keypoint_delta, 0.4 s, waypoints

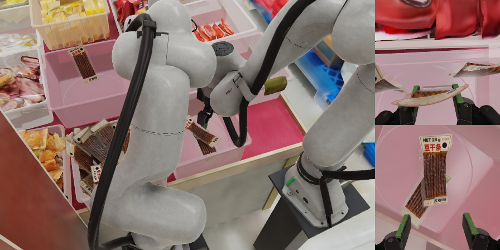R 86 969 714, -3 100 2, 59 0 81, 76. L -93 915 1047, -4 94 34, 94 -7 32, 51. Camera 1113, 0 82 58, 100 0 0

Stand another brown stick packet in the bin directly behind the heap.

R501512495499500498504499506 L491498506457502487532495511
